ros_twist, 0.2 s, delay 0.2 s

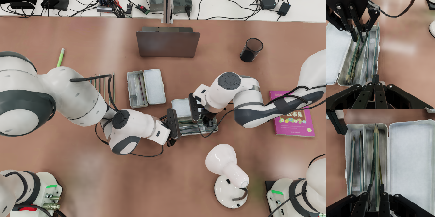R 328 -175 32, -1 8 -100, 99 14 0, 19. L 249 -59 40, 9 -63 -77, -99 -16 2, 0. Camera -23 14 965, 39 0 -92, 3 -100 1

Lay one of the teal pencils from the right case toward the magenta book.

right_twist: {linear: {x: 0.001, y: -0.002, z: 0.002}, angular: {x: 0.00, y: 0.00, z: 0.00}}
right_gripper: {position: 0.018}
left_twist: {linear: {x: 0.002, y: -0.001, z: 0.000}, angular: {x: -0.01, y: -0.01, z: 0.00}}
left_gripper: {position: 0.000}
